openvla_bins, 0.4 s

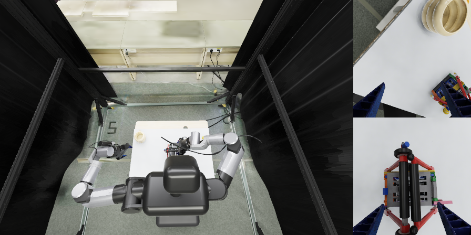R 3 268 1224, -51 35 79, 1 -91 41, 80. L -415 291 1216, 27 18 95, 60 -80 -2, 85. Camera 1440, 1 -42 -91

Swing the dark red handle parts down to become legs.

124 133 135 128 128 128 197 128 128 128 128 128 128 210
